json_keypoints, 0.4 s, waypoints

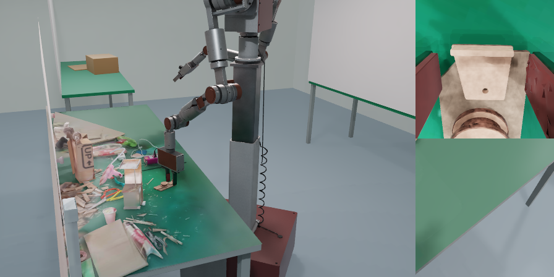R 611 -422 346, 74 1 -68, 2 -100 1, 84. L 251 424 19, -1 1 -100, -91 42 1, 44. Base. Camera -547 1963 871, 34 -87 -34, -93 -37 0
{"right": {"points": [522.2, -423.3, 427.6, 609.6, -370.5, 345.9, 611.5, -474.5, 346.9]}, "left": {"points": [251.6, 422.2, 138.9, 221.5, 437.1, 19.3, 280.0, 410.0, 18.5]}, "base": [0.0, 0.0, 0.000]}

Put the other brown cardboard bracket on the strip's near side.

{"right": {"points": [522.2, -423.4, 427.6, 609.5, -370.5, 345.9, 611.6, -474.4, 346.8]}, "left": {"points": [253.9, 419.8, 143.3, 217.9, 437.2, 23.6, 288.7, 404.3, 23.0]}}
